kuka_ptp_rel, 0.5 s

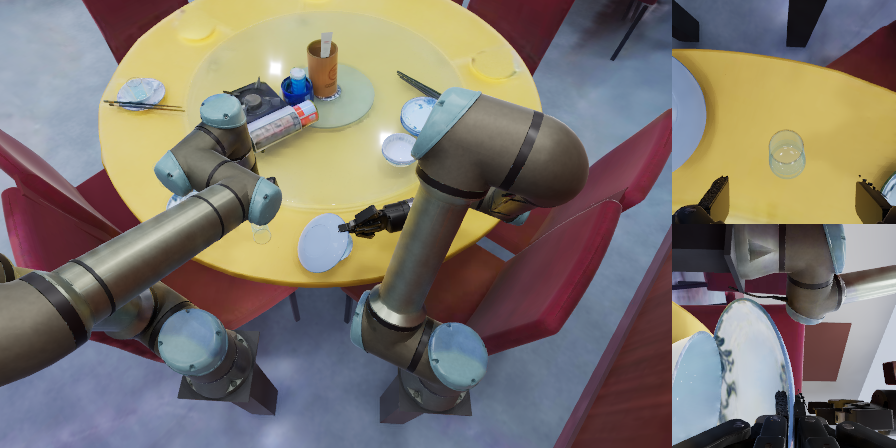R joints 67 -63 123 -62 -41 -88, 325 -26 117, -31 95 0, 1 0 100, 5. L joints 61 -108 131 -113 -91 -31, 348 204 165, 0 0 -100, -3 100 0, 87. Camera -181 -21 979, 52 2 -86, 5 -100 1

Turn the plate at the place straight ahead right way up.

R: PTP_REL {A1 -5.36, A2 -6.77, A3 -6.46, A4 13.28, A5 -5.35, A6 -0.11}
R: GRIP(0.0)
L: GRIP(87.2)
